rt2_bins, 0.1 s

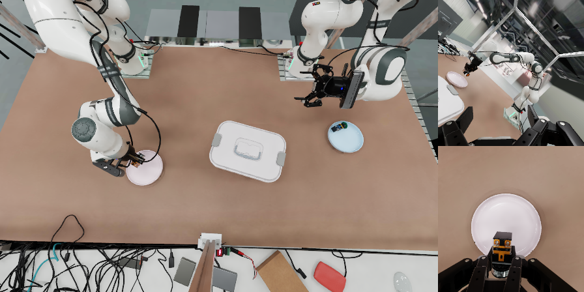R 630 -350 117, -1 1 -100, -43 -90 -1, 31. L 402 315 376, -2 -100 1, -71 2 71, 89. Camera 836 28 933, -33 0 -95, -2 100 0

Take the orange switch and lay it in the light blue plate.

0 128 128 128 128 128 128 255 128 128 128 128 128 128 0
